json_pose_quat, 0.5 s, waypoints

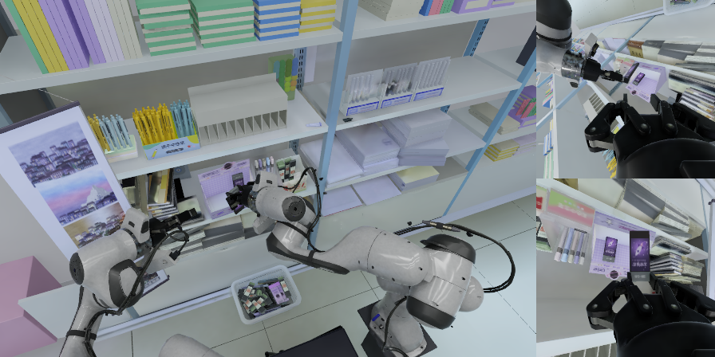R 457 108 178, 82 27 -51, -35 93 -8, 44. L 372 282 227, 51 -78 -38, 43 61 -67, 56. Camera -306 287 1011, 66 -27 -70, -38 -93 0
{"right": {"position": [0.457, 0.108, 0.178], "rotation": [0.492, -0.176, 0.851, 0.056], "gripper": 0.044}, "left": {"position": [0.372, 0.282, 0.227], "rotation": [0.346, 0.077, 0.827, -0.437], "gripper": 0.056}}

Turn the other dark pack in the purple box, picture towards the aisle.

{"right": {"position": [0.518, 0.140, 0.158], "rotation": [0.537, -0.027, 0.843, 0.013], "gripper": 0.003}, "left": {"position": [0.395, 0.335, 0.209], "rotation": [0.300, -0.066, 0.843, -0.442], "gripper": 0.057}}
